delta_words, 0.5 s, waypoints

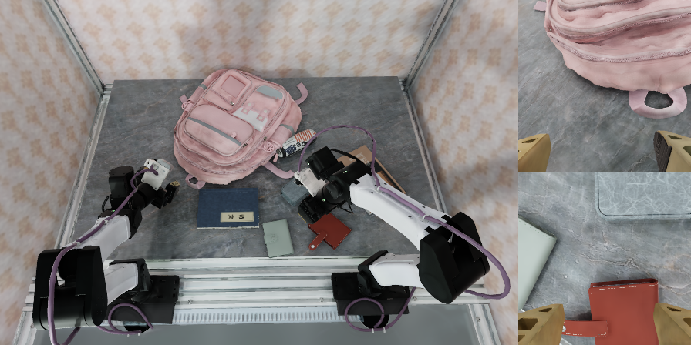R 151 873 378, -18 97 14, 76 4 65, 57. L -282 876 478, 27 57 78, 86 21 -46, 65. Camera 957, 0 87 49, 100 1 0

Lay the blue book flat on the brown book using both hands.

R left 54 up 2 away 18 tipnear 7 cw 16 tipleft 2 close 49 L right 25 down 11 near 29 tipnear 11 cw 20 tipleft 9 close 6
